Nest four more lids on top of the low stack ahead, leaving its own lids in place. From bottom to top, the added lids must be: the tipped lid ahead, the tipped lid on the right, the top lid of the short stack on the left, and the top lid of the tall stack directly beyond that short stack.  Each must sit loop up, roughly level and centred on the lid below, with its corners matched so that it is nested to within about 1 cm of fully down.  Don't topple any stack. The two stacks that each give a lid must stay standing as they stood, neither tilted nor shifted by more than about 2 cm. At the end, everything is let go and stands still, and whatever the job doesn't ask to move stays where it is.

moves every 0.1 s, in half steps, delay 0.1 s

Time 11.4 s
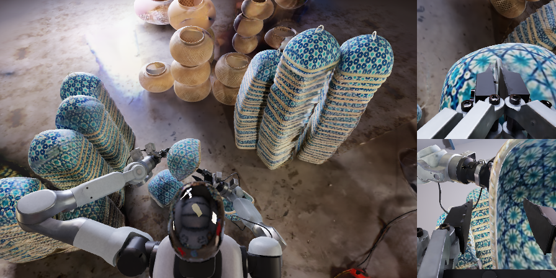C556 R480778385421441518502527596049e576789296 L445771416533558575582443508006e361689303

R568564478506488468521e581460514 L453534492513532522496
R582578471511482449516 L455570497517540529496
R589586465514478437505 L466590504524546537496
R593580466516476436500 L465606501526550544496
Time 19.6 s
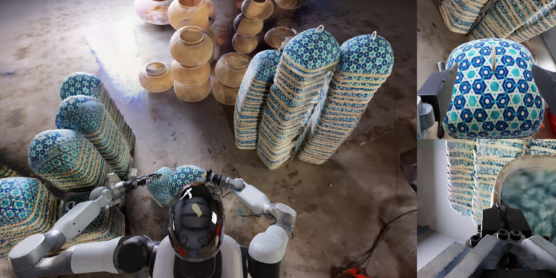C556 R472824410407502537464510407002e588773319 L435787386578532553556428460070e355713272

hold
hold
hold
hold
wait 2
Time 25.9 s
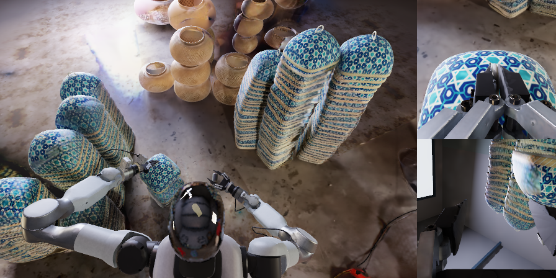C556 R502823404420502560440511421059e603775291 L426800413556557560574498432006e358702301

L496554501
L495582497496500501496
L494598499
L494600499
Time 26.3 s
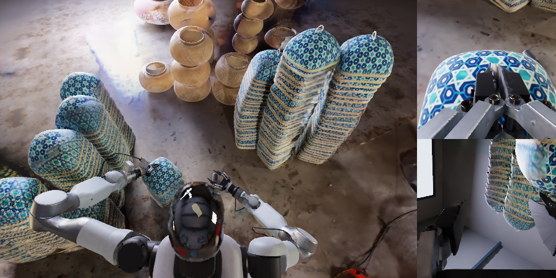C556 R502823404420502560440511421059e603775291 L427812413557557559574497432006e361703310

L494592500
L493576502
L493566502
L495546505
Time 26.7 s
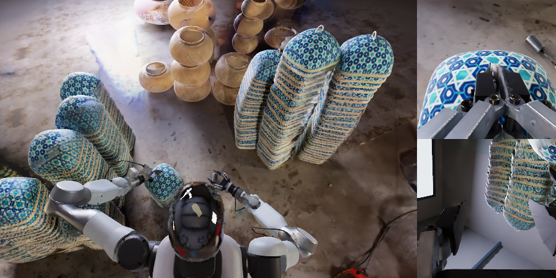C556 R502823404420502560440511421059e603775291 L427830412557558558574496432006e366709322

L495534505
L497520505
L497512503
L497504505
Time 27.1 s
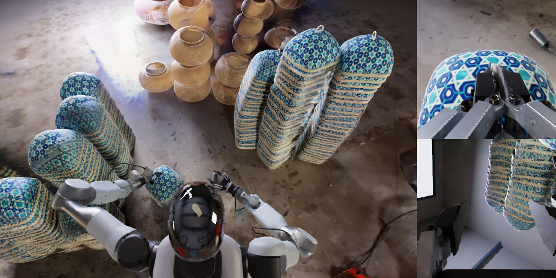C556 R502823404420502560440511421059e603775291 L427836412557558559574497432006e369713326

L497504503
L498504501
L498504501
L498504501
L498504501
L498502501
L498502501
L498502500500500500540
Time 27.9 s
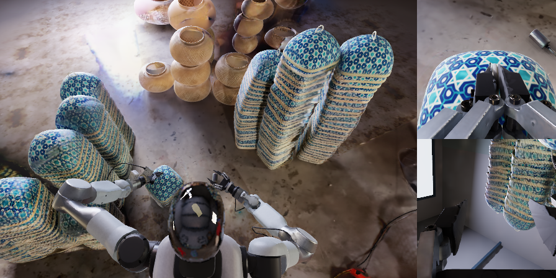C556 R502823404420502560440511421059e603775291 L427836412557558559574497432006e369713326

L498500500498500500540
L495492497498500500539
L491482496500500500520
L486468482500500500508
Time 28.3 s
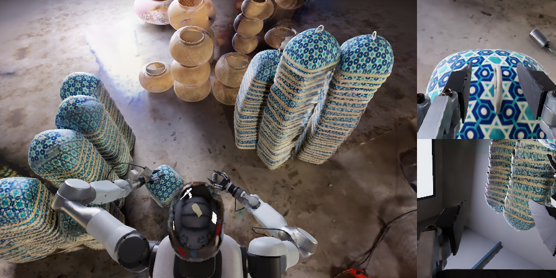C556 R502823404420502560440511421059e603775291 L426835412557558559574496433046e368712324

L481460470
L466442454500498498521
L458430438501498496520
L452426422503496495515
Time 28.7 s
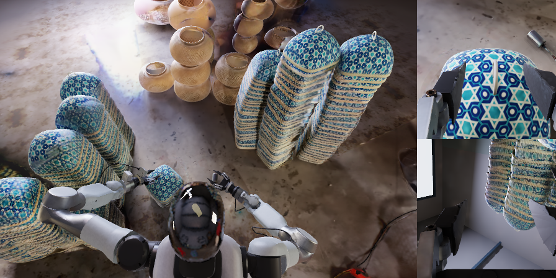C556 R502823404420502560440511421059e603775291 L419826405556558559574497433060e362709310

L449424415504496493505
L450426413504494491500
L452424422506494491500
L449416423508494492500
